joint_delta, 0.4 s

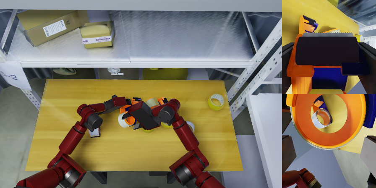R joints 156 -121 72 50 39 -88 -112, 449 18 218, 0 71 -71, -38 -65 -66, 78. L joints -120 -110 124 -82 -16 68 -51, 563 51 194, 43 -64 -64, 0 -70 71, 58. Camera 12 -7 1307, 48 -3 -88, -1 -100 2

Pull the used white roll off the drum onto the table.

R513497451408544583475499 L500500500500500500500488
